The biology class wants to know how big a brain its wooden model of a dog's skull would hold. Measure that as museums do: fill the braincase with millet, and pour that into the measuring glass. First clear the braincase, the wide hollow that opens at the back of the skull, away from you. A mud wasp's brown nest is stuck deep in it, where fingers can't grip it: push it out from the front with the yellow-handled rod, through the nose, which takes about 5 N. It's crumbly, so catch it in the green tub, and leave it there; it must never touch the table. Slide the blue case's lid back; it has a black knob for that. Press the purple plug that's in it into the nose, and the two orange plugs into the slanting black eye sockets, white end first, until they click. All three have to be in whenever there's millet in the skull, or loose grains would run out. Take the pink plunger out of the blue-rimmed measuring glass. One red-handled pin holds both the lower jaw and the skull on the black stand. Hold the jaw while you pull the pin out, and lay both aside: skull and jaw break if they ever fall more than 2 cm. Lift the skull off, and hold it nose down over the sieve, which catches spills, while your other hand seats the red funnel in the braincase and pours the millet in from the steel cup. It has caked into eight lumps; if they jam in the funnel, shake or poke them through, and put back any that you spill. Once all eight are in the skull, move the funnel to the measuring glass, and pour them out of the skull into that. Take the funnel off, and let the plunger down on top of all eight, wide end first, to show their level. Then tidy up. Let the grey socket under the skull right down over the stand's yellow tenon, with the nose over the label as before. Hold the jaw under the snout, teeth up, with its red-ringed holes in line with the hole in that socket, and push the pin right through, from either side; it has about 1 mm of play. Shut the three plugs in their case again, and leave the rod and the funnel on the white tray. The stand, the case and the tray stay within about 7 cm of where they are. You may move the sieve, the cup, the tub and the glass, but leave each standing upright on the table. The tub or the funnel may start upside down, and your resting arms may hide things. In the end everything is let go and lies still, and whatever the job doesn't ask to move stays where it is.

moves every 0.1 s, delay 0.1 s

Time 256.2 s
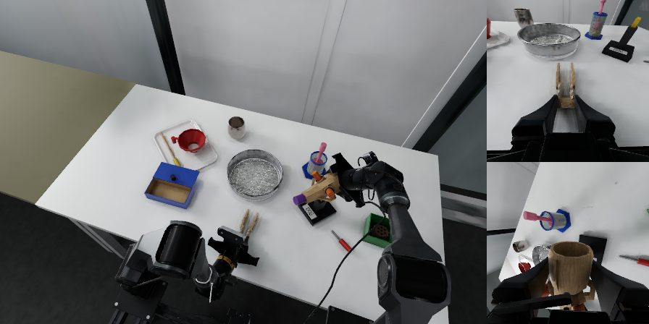C554 R576690364477587545538550423064 L501727336535554577592497460029

L499500499500500500489
L500500500
L499501500
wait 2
L500488500
L500475501
L512472503501508500490
L522474507503515499490
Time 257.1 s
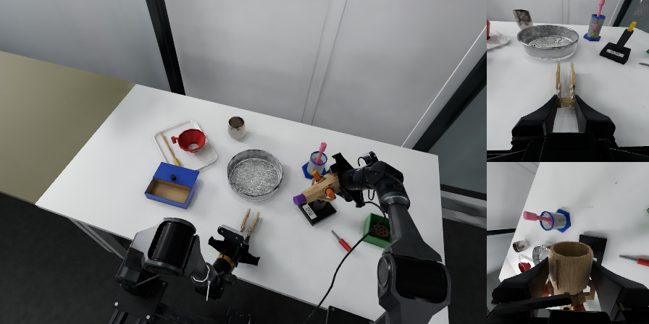C554 R576690364477587545538550423064 L502724336536555575591496459029

L531481508504521499490
L535484507505525499490
L536486506506526498490
L535486506505525498490
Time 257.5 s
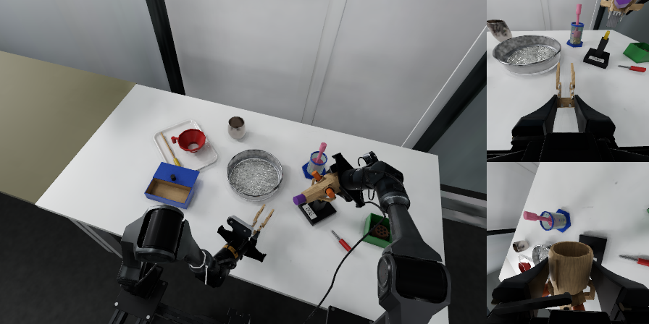C554 R576690364477587545538550423064 L512719339552552567580497440029

L525488503504517498490
L522489502503515498490
L522488503503513496490
L523487504503513496490
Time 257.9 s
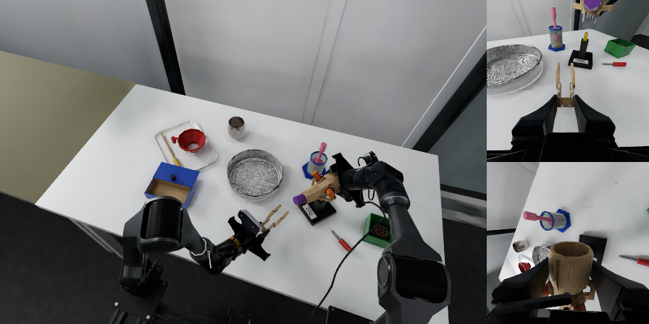C554 R576690364477587545538550422064 L520718340565551557566499425029

L520487502502511496490
L517489502502509497490
L514490502502508497490
L514490502502507497490
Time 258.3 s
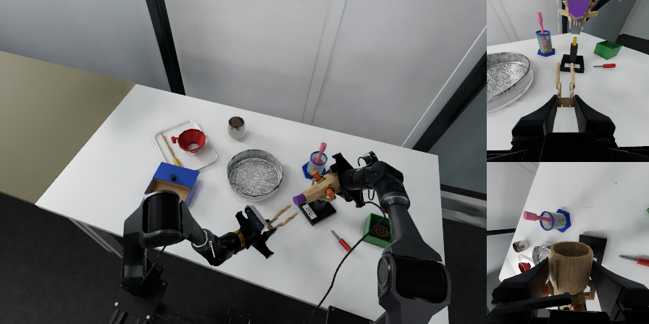C554 R576690364477587545538550422064 L526716341572549549557499418029

L513491502502506497490
L513492502502506497490
L512492503502506498490
L509492502502505498490
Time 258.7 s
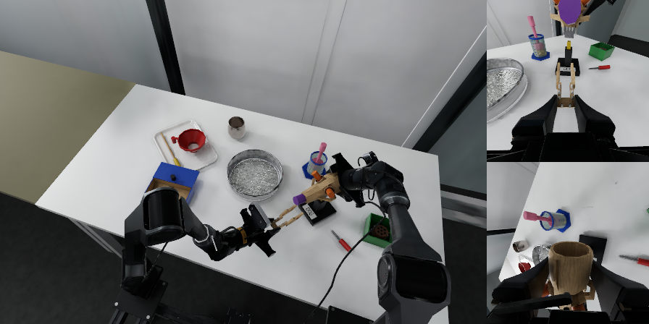C554 R576690364477587545538550422064 L529715341576547544551499414029

L507493501501503498490
L504494501
L504494502
L503494502
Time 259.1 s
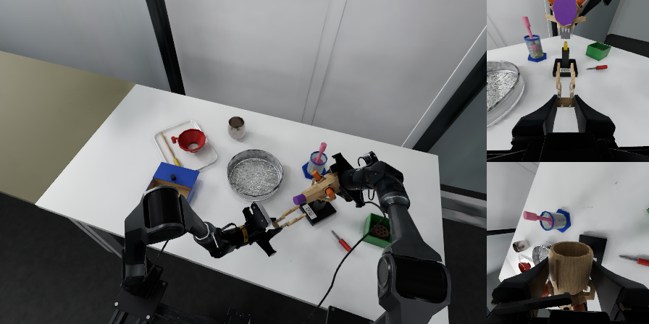C554 R576690364477587545538550422064 L530715341578547541548499412029

L503493502
L503494502
L502495501
L502496501
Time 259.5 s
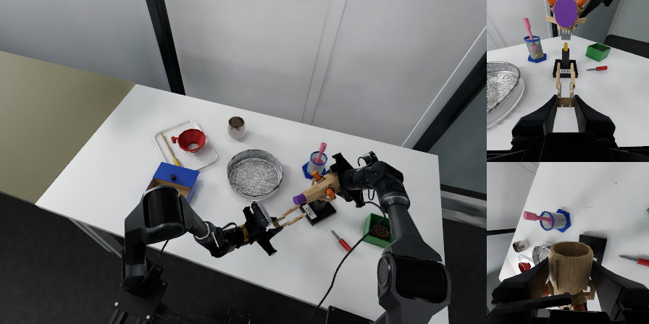C554 R576690364477587545538550422064 L531714341578547541548499412029

L501496500
L501497500
L501497500
L501497500
L501498500
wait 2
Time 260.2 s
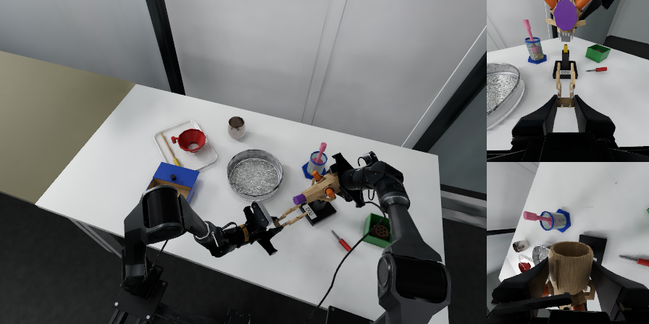C554 R576690364477587545538550422064 L531714341578546542548498412029

hold
R499503499501501499490
R499506499
R499505499502501498490
R500500501502501498490
R501497502503501498490
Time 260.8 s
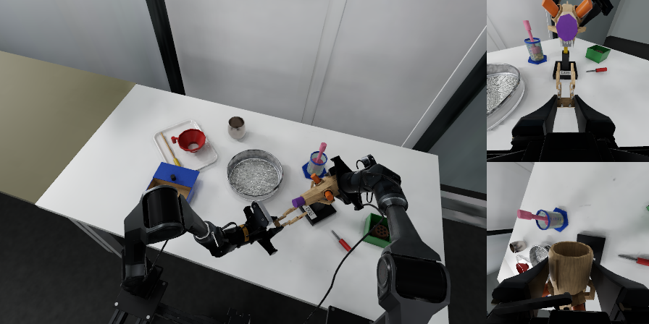C554 R575693363478587544538549422064 L531713341579546542548498412029

R502495502
R502496502
R502496502
R502497501
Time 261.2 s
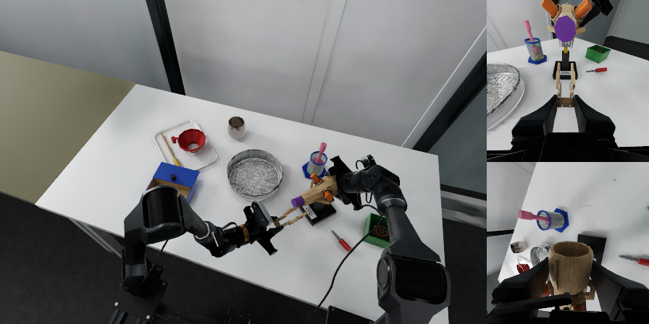C554 R575693363479587545538550422064 L531713341579546542548498412029

R501498500
hold
hold
hold
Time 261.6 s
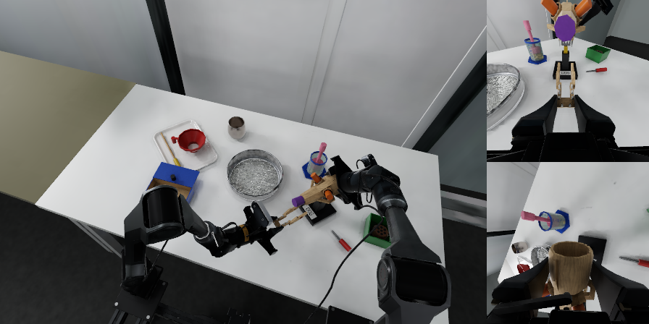C554 R575692363480586546538551423064 L531713341579546542548498412029

hold
R500503501499499501490
R500506501
R500509501
R499512501
R499512501
R499513501
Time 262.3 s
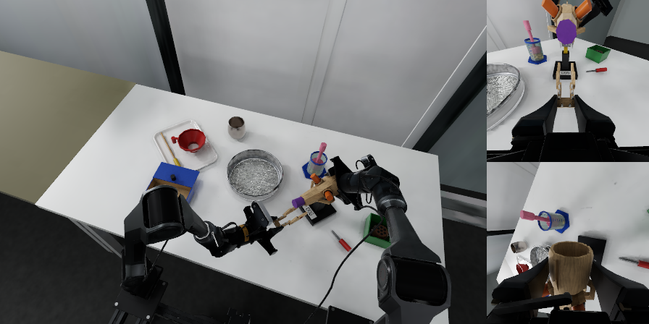C554 R575693363480586547539551423064 L531713341579546542548498412029

R499513501
R499512501
R499513501
R499515501
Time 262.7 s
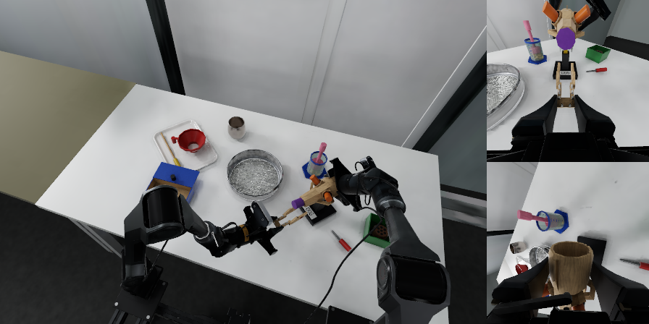C554 R575695364480586547539551424064 L531713341579546542548498412029

R499513501
R499511500
R499508500
R499507500
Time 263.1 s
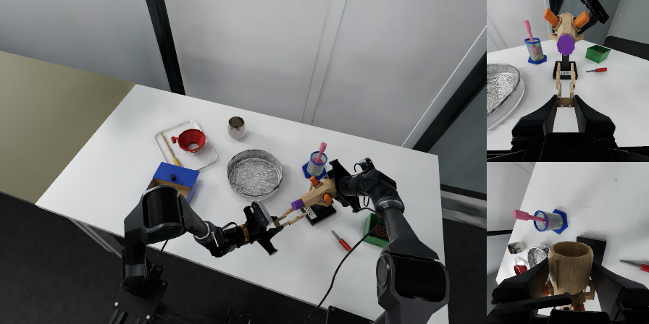C554 R575697364480586547539551423064 L531713341579546542548498412029

R499506500
R499506500
R499505500
R499504500
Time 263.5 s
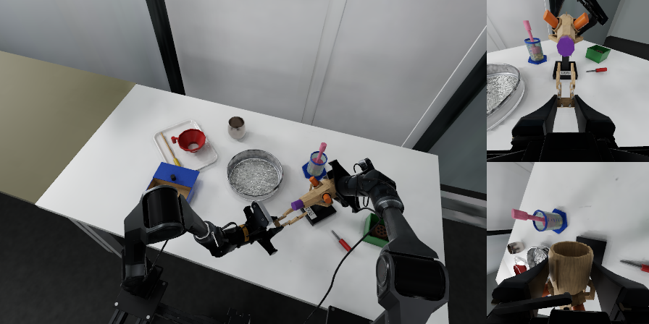C554 R575697364479586546539551423064 L531713341579546542548498412029

R499502500
hold
hold
hold
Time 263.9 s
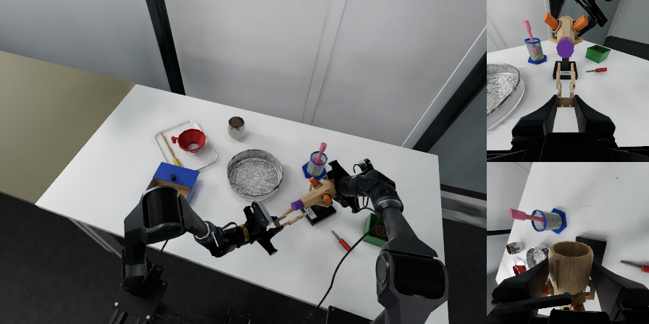C554 R575698364479586546539550423064 L531713341579546542548498412029

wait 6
R499500499500500500529
R499500500500500500529
R500500500500500500519
hold
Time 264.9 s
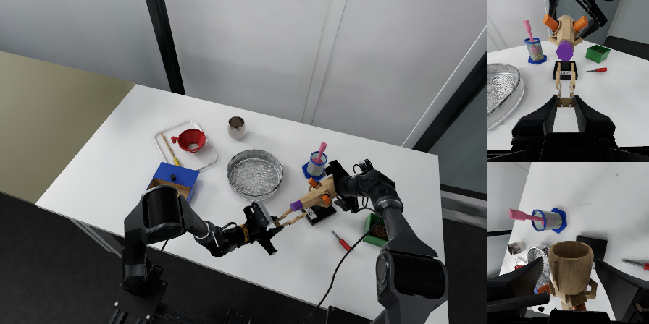C554 R575698364478586546537551422090 L531713341579546542548498412029

R502501499
hold
hold
hold
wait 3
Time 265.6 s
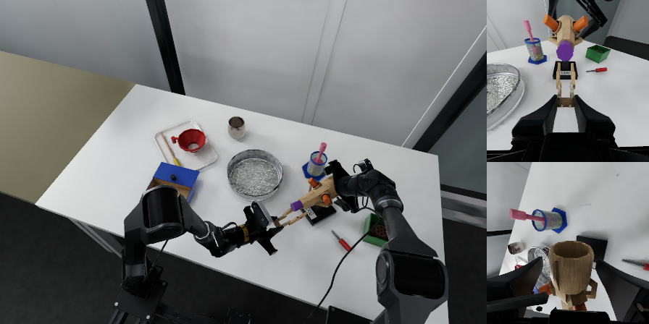C554 R575698364478586546538551423091 L531713341579546542548498412029

R504489493
R506477487
R511461477
R516450471
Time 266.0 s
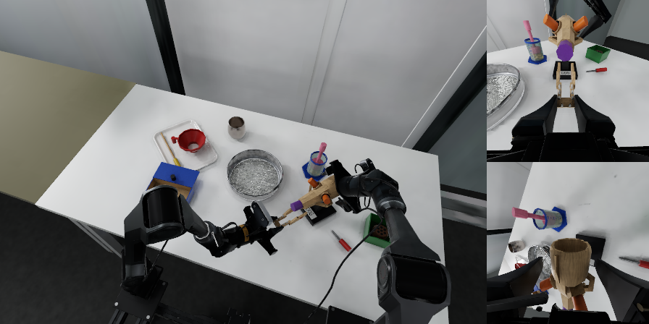C554 R575694361478586545539551423091 L531713341579546542548498412029

R526459473501504496460
R535474476501506492460
R539487480501508489460
R542496482501508488477
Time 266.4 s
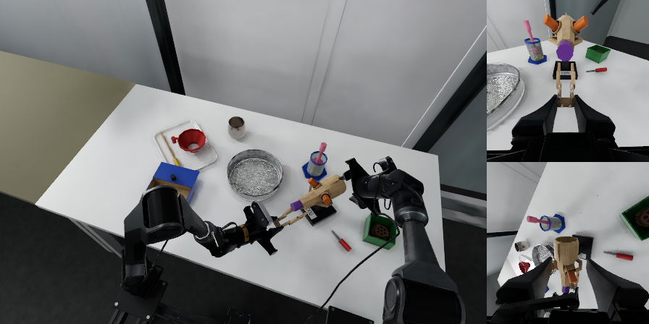C554 R583682353484587547539550423051 L531713341579546542548498412029

R544501484501508487490
R547503487503509486500
R533501492503506490500
R533500493503506489500
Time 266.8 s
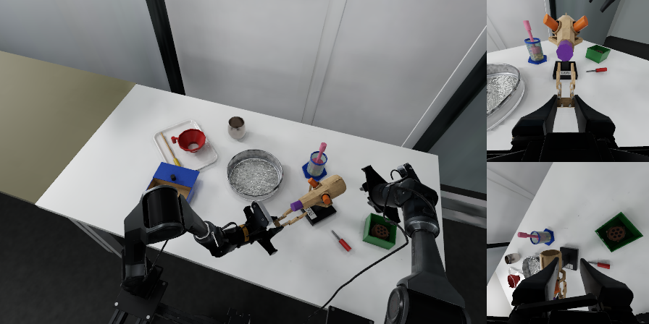C554 R596682348499588548540544420035 L531713341579546542548498412029

R537500491503506487500
R545500489503506484500
R547500487503506483500
R547499486502506483500
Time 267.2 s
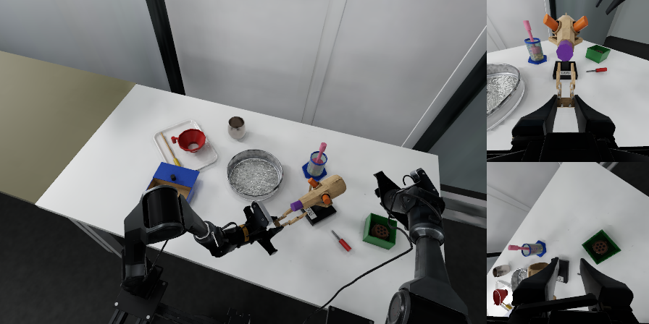C554 R608683344514586549541540418035 L531713341579546542548498412029

R544499486502505483500
R544498485502504482500
R545497484502503482500
R540496486502502483500
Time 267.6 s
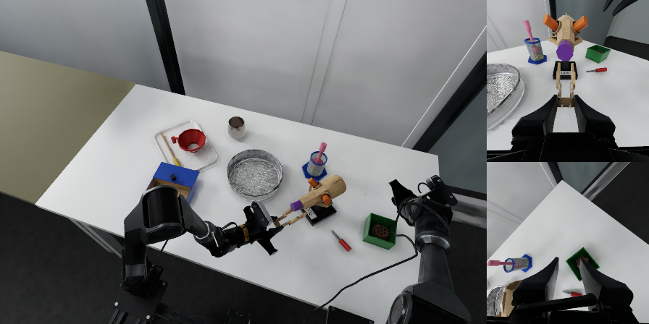C554 R621684339531582547545531416035 L531713341579546542548498412029

R540495485502501482500
R541495483502499480500
R534495486502499483500
R532495486501497482500
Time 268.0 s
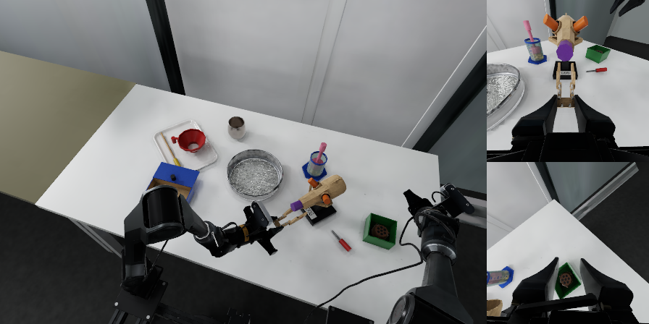C554 R634684333547575547549522416035 L531713341579546542548498412029

R533494484500494480500
R532496482499491479500
R529498482498489478500
R521499486497486479500
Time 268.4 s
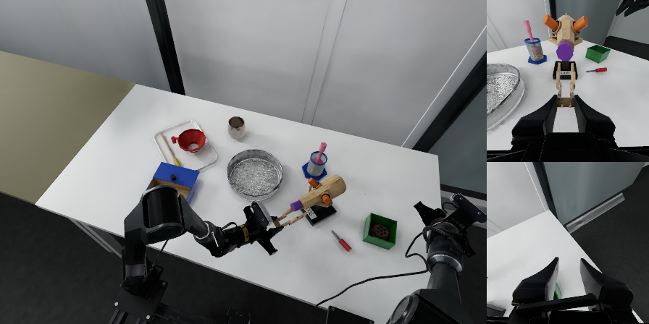C554 R644684327558566549558509419035 L531713341579546542548498412029

R515500489498484479500
R505505493498481482500
R497509495497480485500
R487516498497479489500
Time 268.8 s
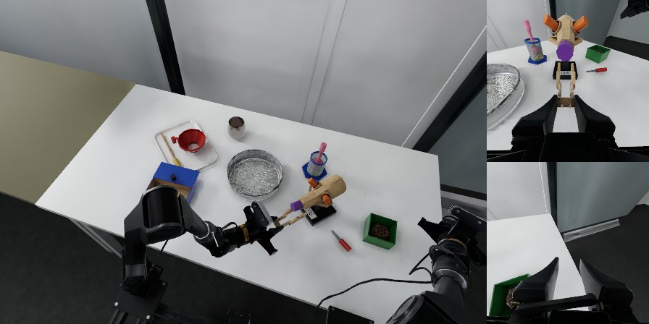C554 R648685323561555557572491431035 L531713341579546542548498412029

R481521499497478491500
R474525499498477494500
R468526499498475497500
R463526499498476500500
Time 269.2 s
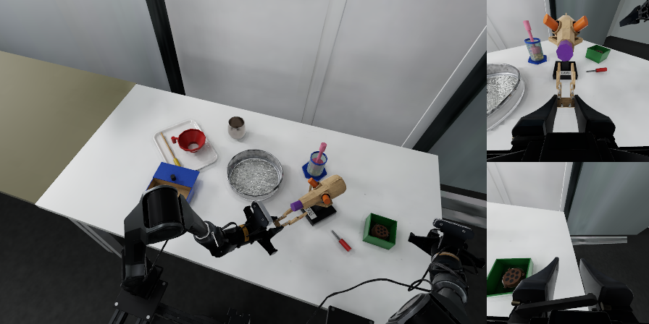C554 R642691322551552568585481451035 L531713341579546542548498412029

R460526499499476502500
R469519500500483502500
R468517499500484504500
R465518498500483505500
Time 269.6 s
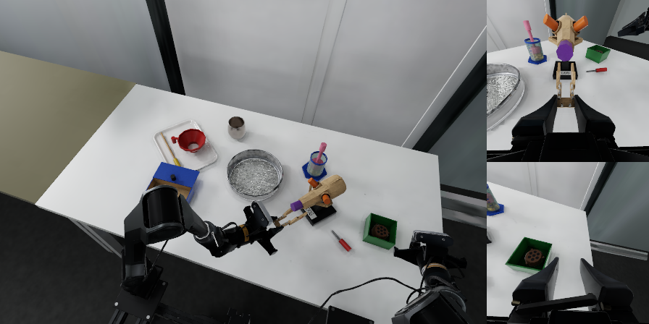C554 R631698322534553578594480473035 L531713341579546542548498412029

R468516498501485505500
R464517497501484507500
R461516496501484507500
R464514496501485507500
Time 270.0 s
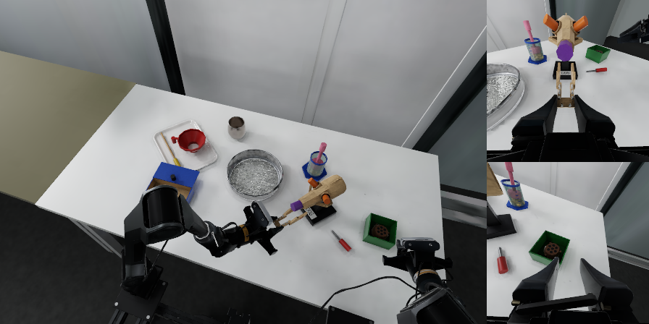C554 R621703321517555582598484490035 L531713341579546542548498412029

R461514496501485508500
R459514495502484509500
R462512496502486509500
R463512496501486508500
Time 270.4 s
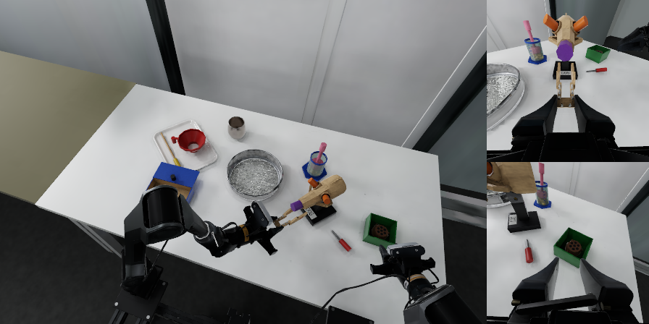C554 R609708320499555583599490508035 L531713341579546542548498412029

R466511496501487508500
R468511496501488508500
R471509497501489507500
R476508498500491505500
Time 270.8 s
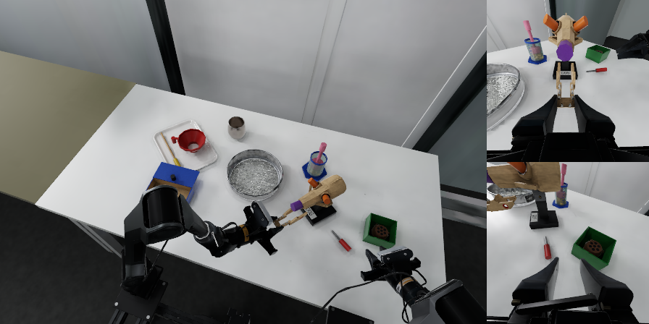C554 R600712319485555582598496521035 L531713341579546542548498412029

R480508499500492504500
R482508500499494504500
R484506500500495504500
R485506500500495504500
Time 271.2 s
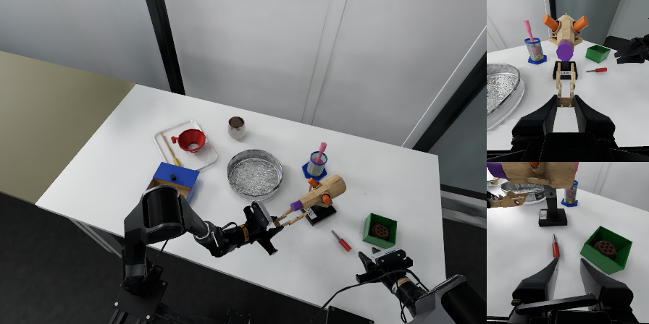C554 R596714319478555580596498528035 L531713342579546542548498412029

R486506500499495504500
R486506500499495504500
R488504500500496504500
R491503500500497503500
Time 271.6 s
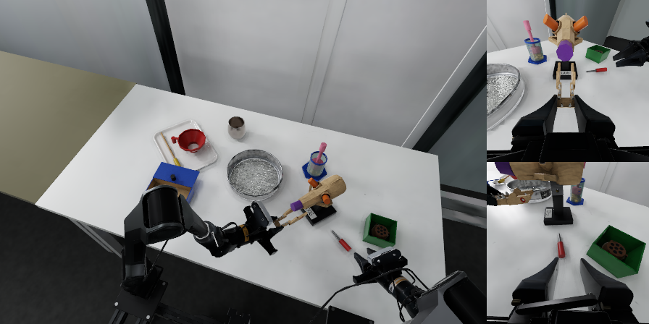C554 R593716319473556578595500532035 L531713342579546542548498412029

R494501500
R494500500
R495499500
R495499501
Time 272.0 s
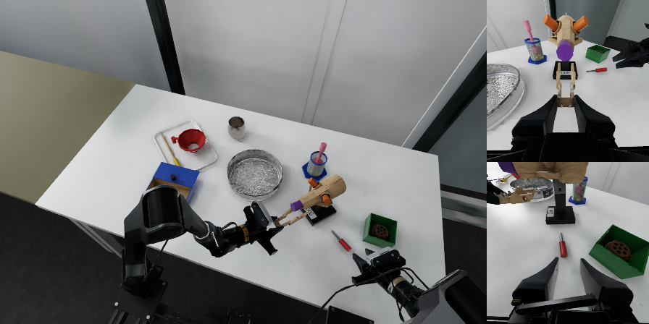C554 R592717319472556578594500534035 L531713342579546542548498412029

R496499501
R497499501
hold
hold
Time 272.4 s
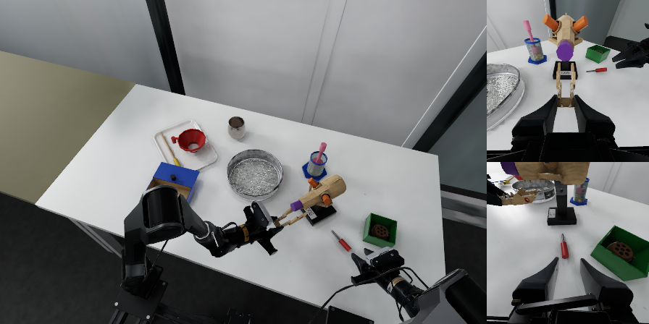C554 R591717319471555578594501535035 L531713342579546542548498412029

hold
hold
R496505504499496499500
R493509509498492499500
R491512513497490498500
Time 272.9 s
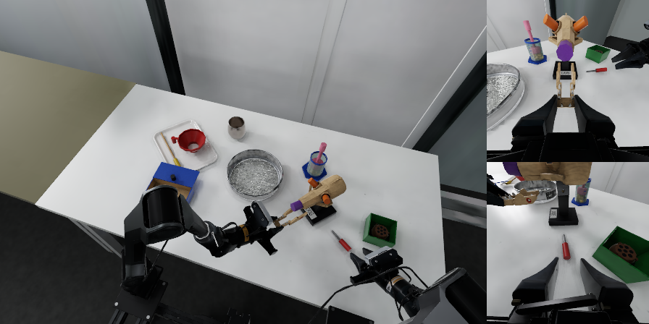C554 R590717320468555577593502537035 L531713342579546542548498412029

R493514514497490497500
R495514512496492497500
R497512510497496497500
R499510508498499497500
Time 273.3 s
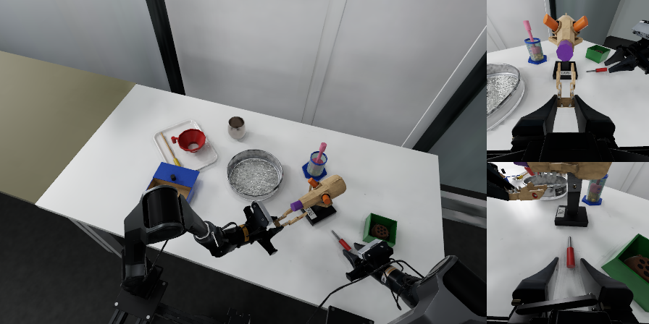C554 R586721324459557571588502548035 L531713342579546542548498412029

R500509507
R503508508
R503508508499501498500
R504507508
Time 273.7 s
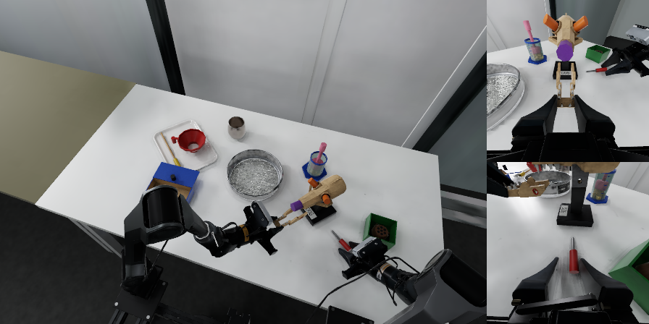C554 R583723326458558570587503550035 L531713342579546542548498412029

R504507507
R505505505500502497500
R505504503500502497500
R506503502500502497500
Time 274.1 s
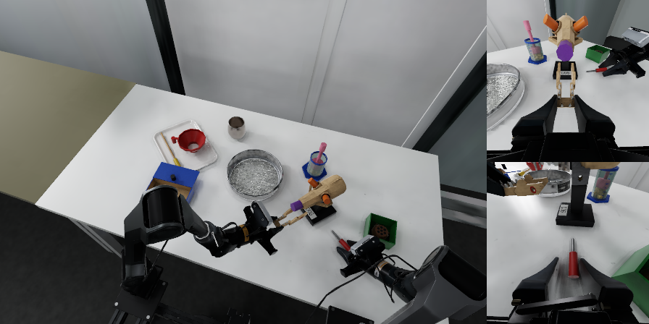C554 R583725328458558569586503550035 L531713342579546542548498412029

R505503501
R505503501
R504503501
R504502500499501499472
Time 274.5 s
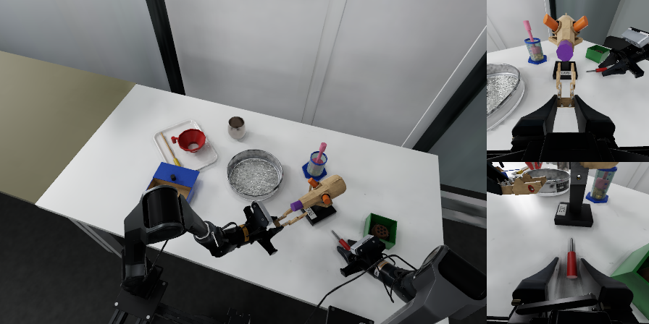C554 R584725328459558570587502550035 L531713342579546542548498412029

R503501500499501499472
R502500500499500499486
R501500500500500500493
R501500500500500500493
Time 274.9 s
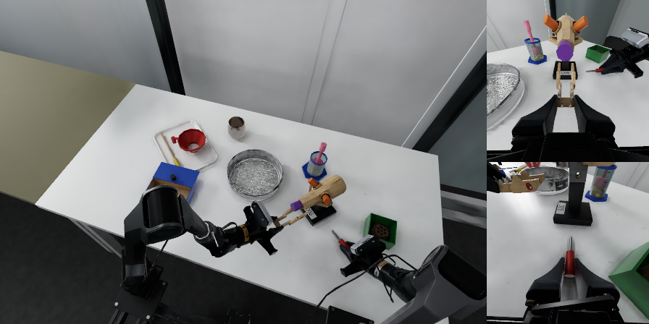C554 R584725328459559570587501549015 L531713342579546542548498412029

R501500500500500499493
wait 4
R501491500 L506500504501500498490
R501482500 L512499508502500497490
R499468503503501499490 L517499510502500496490
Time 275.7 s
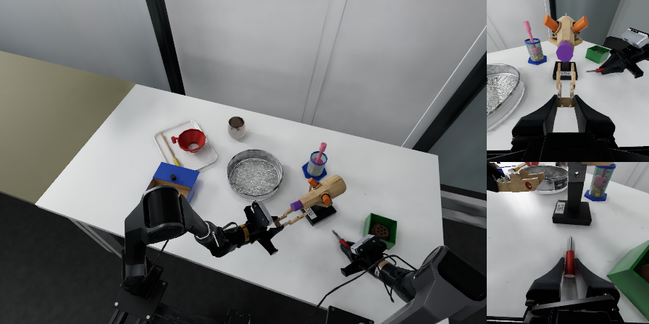C554 R585725328461560570588501548015 L532713342579545542548498412029

R494461505507500498490 L517499510502501496490
R493468504507499499490 L512500507
R489474507508499499490 L509500505
R486478510508499499490 L507500504
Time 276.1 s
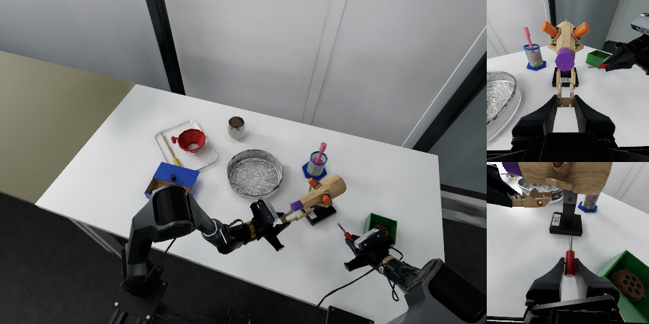C554 R586715330465558573588494547015 L537713345581541543547499412029

R484479511509499499490 L507500504
R487481512509501499490 L505502503
R491485508507501499490 L503504501
R492488507507500500490 L502505501
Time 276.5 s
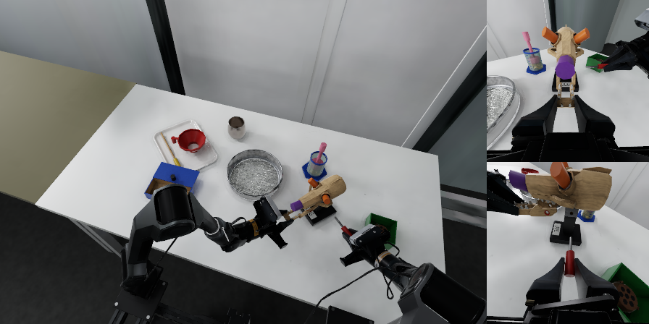C554 R583710333467554577588488546015 L540711346582539543547499412029

R492490506506500500490 L502505501
R492490507506500500490 L503504501
R491489507506500500490 L503504501
R492489507507500500490 L503504501
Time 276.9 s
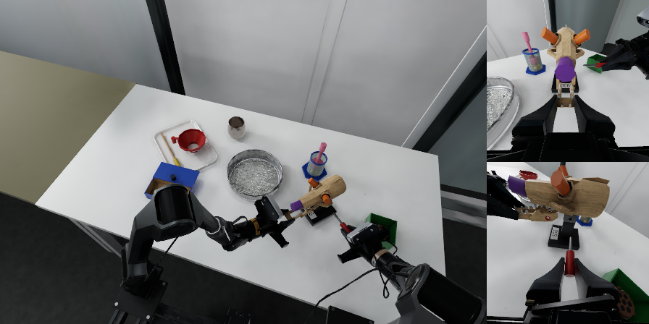C554 R581708335469552579588485545015 L541711347582539543547498412029

R492489507507500499490 L502504502
R493490505506499500490 L501505501
R493491503504499501490 L500505500
R494492501503499502490 L500505499
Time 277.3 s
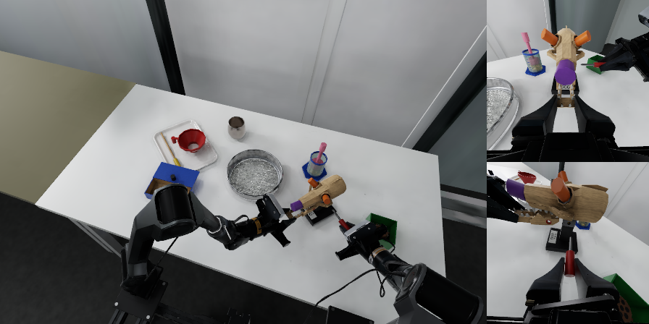C554 R581707337470550581588481544015 L542710347582539543547498412029

R494493501503499502490 L500505499
R495493501503499502490 L500505499
R495493501503499502490 L499505499
R496494501503499501490 L499503500
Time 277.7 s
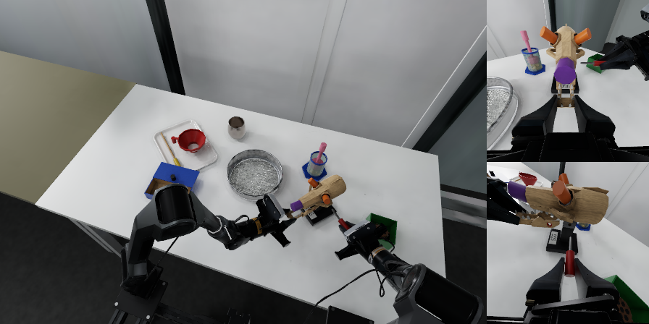C554 R580706337470549582588481544015 L542711347581540542547498412029

R497496500
R499498500
hold
hold
